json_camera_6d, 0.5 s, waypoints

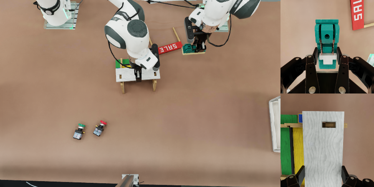R -13 -105 966, 0 33 94, 8 94 -33, 74. L 300 -248 1000, 0 34 94, -7 -94 34, 45. Camera 1033, 0 -34 -94
{"right": {"position": [-0.013, -0.105, 0.966], "rotation": [0.997, -0.073, 0.023, 0.076, 0.942, -0.327], "gripper": 0.074}, "left": {"position": [0.300, -0.248, 1.000], "rotation": [-0.998, 0.067, -0.021, -0.070, -0.938, 0.340], "gripper": 0.045}}

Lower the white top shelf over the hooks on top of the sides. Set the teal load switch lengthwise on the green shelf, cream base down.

{"right": {"position": [-0.012, -0.102, 0.964], "rotation": [0.998, -0.066, 0.023, 0.070, 0.940, -0.333], "gripper": 0.034}, "left": {"position": [0.300, -0.248, 1.000], "rotation": [-0.997, 0.068, -0.022, -0.071, -0.938, 0.340], "gripper": 0.005}}
